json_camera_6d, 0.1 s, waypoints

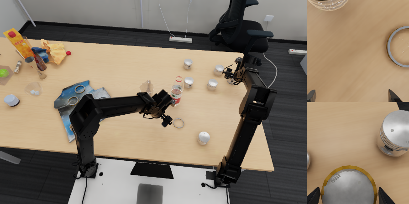R 492 -157 1069, 20 -13 97, 95 26 -16, 58. L 43 72 925, 30 25 92, 68 62 -39, 72. Camera 867, 1 -54 -84
{"right": {"position": [0.492, -0.157, 1.069], "rotation": [0.230, -0.957, -0.179, 0.953, 0.258, -0.158], "gripper": 0.058}, "left": {"position": [0.043, 0.072, 0.925], "rotation": [0.670, -0.743, -0.013, 0.680, 0.620, -0.392], "gripper": 0.072}}

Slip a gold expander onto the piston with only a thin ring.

{"right": {"position": [0.491, -0.147, 1.078], "rotation": [0.249, -0.965, -0.078, 0.953, 0.259, -0.158], "gripper": 0.046}, "left": {"position": [0.011, 0.063, 0.929], "rotation": [0.610, -0.792, 0.010, 0.744, 0.568, -0.353], "gripper": 0.072}}
